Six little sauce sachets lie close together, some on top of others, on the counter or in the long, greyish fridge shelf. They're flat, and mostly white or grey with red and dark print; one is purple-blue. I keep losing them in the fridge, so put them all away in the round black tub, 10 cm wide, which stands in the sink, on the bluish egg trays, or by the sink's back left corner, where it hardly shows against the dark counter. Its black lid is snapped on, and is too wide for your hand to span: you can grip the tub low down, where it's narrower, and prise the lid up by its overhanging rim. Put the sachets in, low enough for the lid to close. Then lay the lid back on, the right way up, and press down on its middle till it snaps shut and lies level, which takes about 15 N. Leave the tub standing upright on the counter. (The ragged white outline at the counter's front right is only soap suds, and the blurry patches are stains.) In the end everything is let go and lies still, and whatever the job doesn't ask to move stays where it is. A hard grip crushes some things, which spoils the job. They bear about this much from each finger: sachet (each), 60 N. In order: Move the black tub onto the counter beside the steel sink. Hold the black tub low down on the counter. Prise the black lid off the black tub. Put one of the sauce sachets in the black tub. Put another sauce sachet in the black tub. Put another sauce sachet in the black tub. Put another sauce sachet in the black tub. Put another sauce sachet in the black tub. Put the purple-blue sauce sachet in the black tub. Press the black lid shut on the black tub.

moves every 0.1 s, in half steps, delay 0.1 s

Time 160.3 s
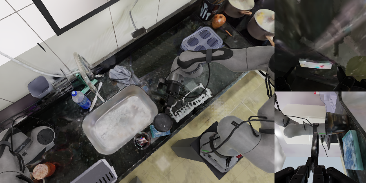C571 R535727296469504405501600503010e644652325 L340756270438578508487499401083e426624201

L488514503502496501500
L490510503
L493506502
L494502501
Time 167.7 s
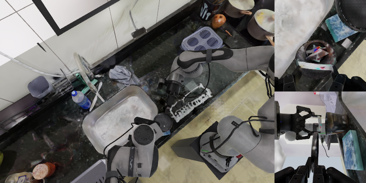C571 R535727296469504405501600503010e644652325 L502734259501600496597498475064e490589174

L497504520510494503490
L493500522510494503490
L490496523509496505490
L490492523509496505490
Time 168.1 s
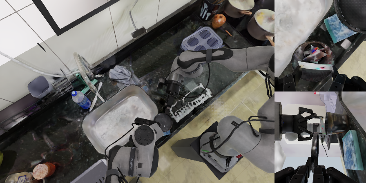C571 R535727296469504405501600503010e644652325 L503736258502600496597497476064e489590175

L490492523509496505490
L490492523509496505490
L491492518508496503490
L493494512506498502490
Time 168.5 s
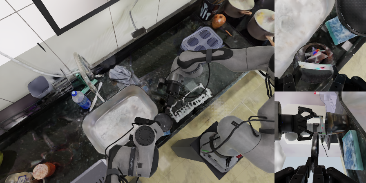C571 R535727296469504405501600503010e644652325 L502736260501600498597498477064e489590176

L495496506
L496498502
L496498499
L497498498
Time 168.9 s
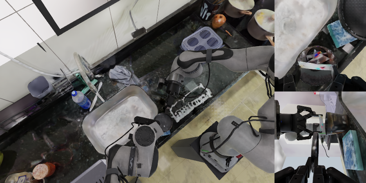C571 R535727296469504405501600503010e644652325 L502735261501600500598499478064e489590175

L497498498
L497498498
hold
hold
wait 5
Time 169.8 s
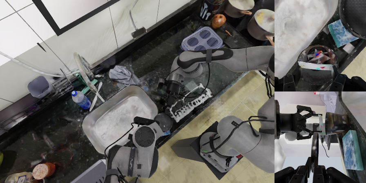C571 R535727296469504405501600503010e644652325 L501735261500600500598500478064e489590175

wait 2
L502518497
L502536494
L501540496
L504540498
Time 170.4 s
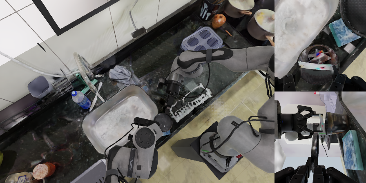C571 R535727296469504405501600503010e644652325 L501736261499600501597501477064e489590175

L508530503
L509522505
L508516506497498498514
L508512506497498498508
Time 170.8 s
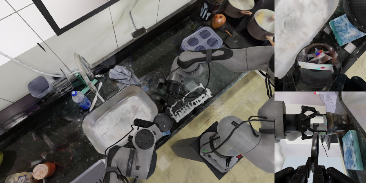C571 R535727296469504405501600503010e644652325 L501739260499600501597501477064e487590178

L508510506500498497508
L508508509
L507508508
L508506506
